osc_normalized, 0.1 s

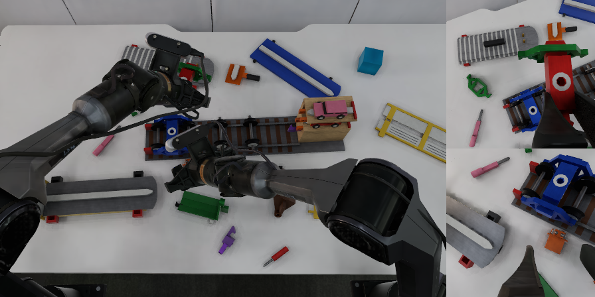R 289 81 71, 37 42 -83, 54 -82 -18, 59. L 410 95 197, 49 -17 -86, -35 -94 -1, 26. Camera 11 5 845, 38 0 -92, -2 -100 -1

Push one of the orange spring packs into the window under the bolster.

[-0.011, 0.003, -0.006, -0.064, -0.020, -0.125, -0.18, 0.000, 0.000, 0.000, 0.000, 0.000, 0.000, 1.00]
